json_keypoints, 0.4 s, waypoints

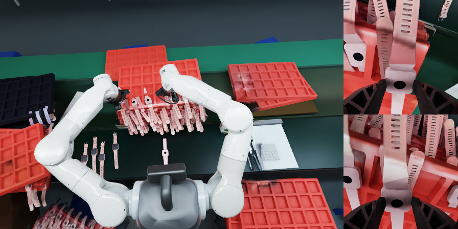R 550 -33 318, 39 3 -92, -32 94 -10, 33. L 548 240 288, 39 1 -92, -28 96 -11, 34. Camera -105 -18 1165, 52 -2 -86, -7 -100 -2
{"right": {"points": [503.9, -36.8, 428.5, 558.9, -57.9, 320.6, 541.8, -7.5, 315.3]}, "left": {"points": [500.9, 238.9, 398.6, 540.5, 265.8, 285.3, 555.3, 214.4, 291.1]}}

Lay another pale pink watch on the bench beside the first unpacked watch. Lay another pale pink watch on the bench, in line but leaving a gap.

{"right": {"points": [355.9, -37.3, 433.8, 394.4, -56.5, 319.8, 387.1, -14.7, 318.2]}, "left": {"points": [360.9, 230.1, 405.4, 392.9, 251.4, 289.8, 399.5, 209.5, 291.7]}}
